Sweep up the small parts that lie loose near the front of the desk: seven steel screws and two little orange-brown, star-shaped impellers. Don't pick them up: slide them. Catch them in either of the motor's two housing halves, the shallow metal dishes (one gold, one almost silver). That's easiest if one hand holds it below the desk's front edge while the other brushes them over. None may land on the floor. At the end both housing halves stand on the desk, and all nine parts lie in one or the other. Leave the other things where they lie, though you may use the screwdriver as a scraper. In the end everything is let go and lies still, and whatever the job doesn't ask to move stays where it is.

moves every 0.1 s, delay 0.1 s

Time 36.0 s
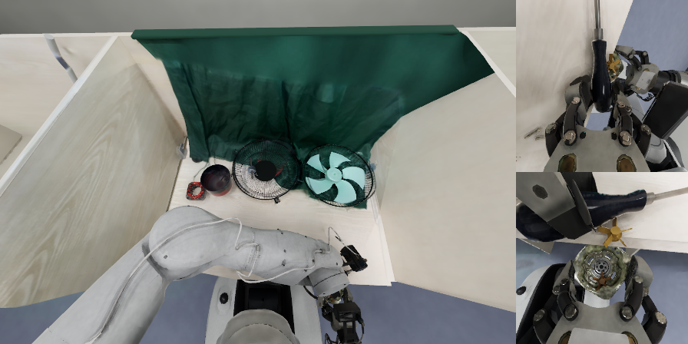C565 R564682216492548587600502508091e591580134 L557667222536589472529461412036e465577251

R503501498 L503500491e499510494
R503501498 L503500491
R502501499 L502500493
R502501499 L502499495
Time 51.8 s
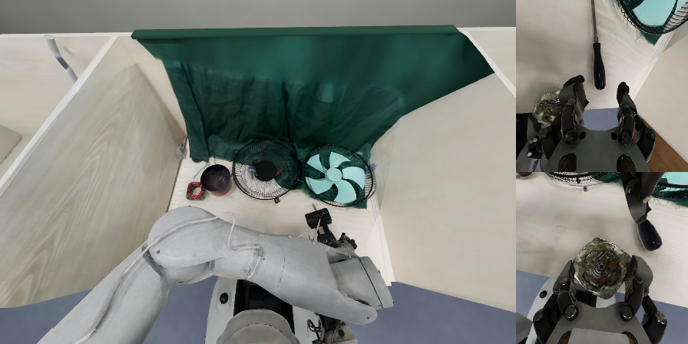C565 R542659234484549586598501518091e598580138 L560648255530589534589461523054e466577251

R500500513 Le504486506
R500501511500501500490 Le505484507
R500501508 L500499502
R500503504 L501500499
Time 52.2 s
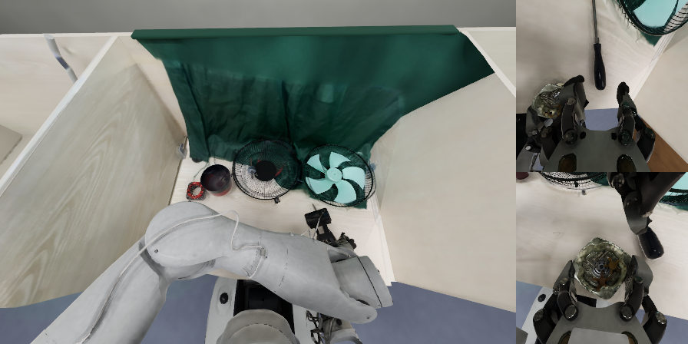C565 R542660238485549586599501517091e598583140 L560648255529589534589461524054e467573252

R500506502 L501500498
R500509500
R500510499 Le503491503
R500508499 Le504490503
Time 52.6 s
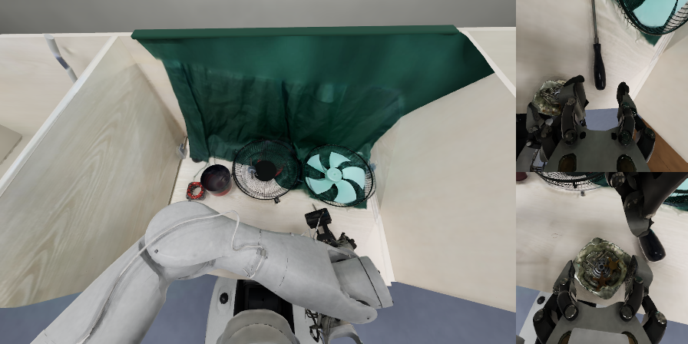C565 R542661240485548586599501517091e597584140 L560648255530589534589461524054e467573253

R500505499
R500503499
R500503499 L501500498
R500503499 L501500498
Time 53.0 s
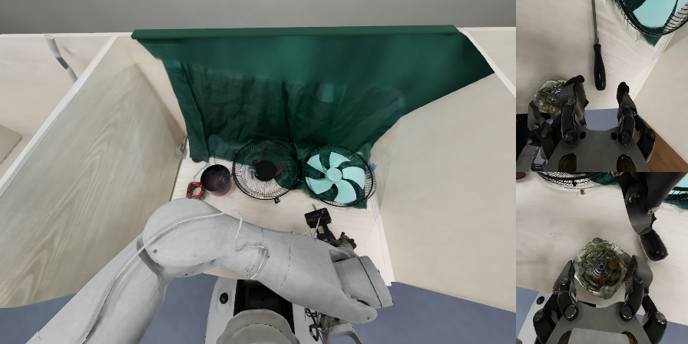C565 R542662240485548586599501517091e596585140 L560648255529589535589461523054e468570253

R500503499
R500503499
R500503498
R500502499
